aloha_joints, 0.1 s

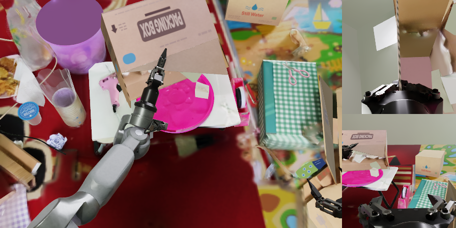R joints -102 76 77 110 23 -7 -51, 322 -439 371, 92 23 -31, 24 -97 -1, 96. L joints 21 -86 26 -36 65 20 -44, 739 -52 411, 85 -40 35, 44 17 -88, 4. Camera 101 -5 1246, 45 -5 -89, -10 -99 0
[0.370, -1.504, 0.446, -0.625, 1.137, 0.344, -0.768, 0.04, -1.785, 1.335, 1.341, 1.911, 0.409, -0.117, -0.884, 0.99]

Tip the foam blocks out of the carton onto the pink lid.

[0.365, -1.526, 0.447, -0.579, 1.147, 0.365, -0.815, 0.00, -1.785, 1.335, 1.341, 1.911, 0.409, -0.117, -0.884, 1.00]
